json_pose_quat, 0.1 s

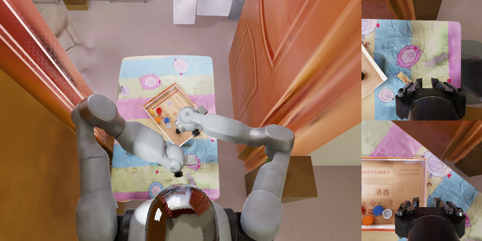R 445 -80 86, 11 -13 -99, -78 -62 0, 36. L 248 -16 83, 0 -14 -99, -100 -3 1, 23. Camera 14 11 1418, 35 -2 -94, -1 -100 2
{"right": {"position": [0.445, -0.080, 0.086], "rotation": [0.038, 0.898, -0.432, 0.078], "gripper": 0.036}, "left": {"position": [0.248, -0.016, 0.083], "rotation": [0.050, 0.717, -0.694, 0.048], "gripper": 0.023}}

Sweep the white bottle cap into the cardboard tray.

{"right": {"position": [0.445, -0.080, 0.092], "rotation": [0.037, 0.898, -0.431, 0.079]}, "left": {"position": [0.248, -0.016, 0.084]}}
